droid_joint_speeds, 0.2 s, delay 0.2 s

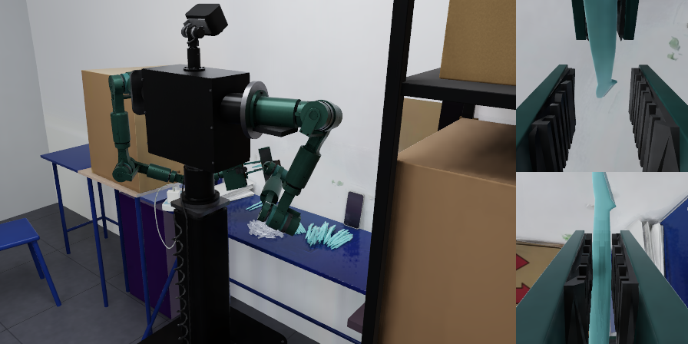R joints -103 112 71 -102 6 25 47, 393 68 284, 72 64 -28, -7 -33 -94, 10. L joints 88 87 -53 -75 -17 -29 86, 402 109 269, 70 -69 20, -6 -34 -94, 25. Camera -1037 -1085 920, 72 60 -34, 64 -77 0

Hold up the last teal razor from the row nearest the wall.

[0.00, 0.00, 0.00, 0.00, 0.00, 0.00, 0.00, 0.95, -0.16, 0.02, 0.07, 0.15, -0.04, -0.06, -0.08, 0.68]
